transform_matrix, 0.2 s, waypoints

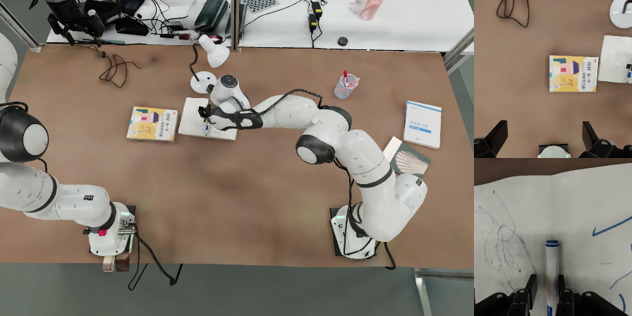R 495 127 25, 5 30 -95, -13 -95 -30, 30. L 514 506 493, -9 -1 -100, -5 -100 1, 89. Camera -180 -2 1216, 37 -1 -93, 1 -100 2
right matrix: 0.991 -0.125 0.048 0.495 -0.134 -0.945 0.297 0.127 0.008 -0.301 -0.954 0.025; gripper: 0.030
left matrix: 0.994 -0.047 -0.094 0.514 -0.048 -0.999 -0.006 0.506 -0.094 0.011 -0.996 0.493; gripper: 0.089

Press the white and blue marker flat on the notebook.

right matrix: 0.991 -0.128 0.039 0.493 -0.134 -0.945 0.297 0.126 -0.001 -0.300 -0.954 0.027
